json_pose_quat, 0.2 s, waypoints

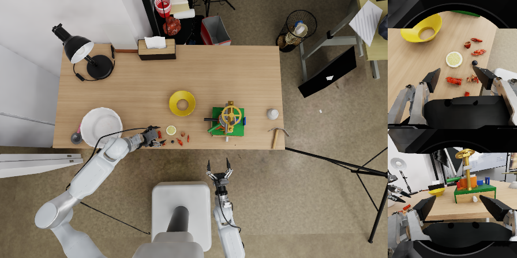R 443 -241 92, 99 8 8, 9 -98 -17, 101. L 586 65 60, 29 -56 -77, -90 -42 -3, 79. Camera 474 -110 1127, 13 0 -99, -2 -100 0
{"right": {"position": [0.443, -0.241, 0.092], "rotation": [0.091, -0.677, 0.032, -0.730], "gripper": 0.101}, "left": {"position": [0.586, 0.065, 0.060], "rotation": [0.167, 0.792, -0.510, 0.293], "gripper": 0.079}}

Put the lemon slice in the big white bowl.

{"left": {"position": [0.594, 0.059, 0.058], "rotation": [0.169, 0.788, -0.525, 0.273], "gripper": 0.078}}
